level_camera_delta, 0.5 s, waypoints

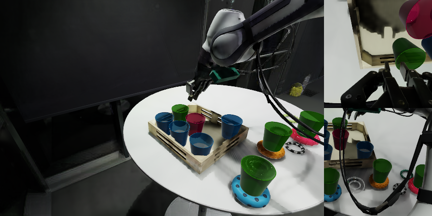R 126 318 653, -26 95 16, -80 -12 -59, 27. Camera 448, -2 49 87, 100 4 0

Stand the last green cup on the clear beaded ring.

R467555509496498502501
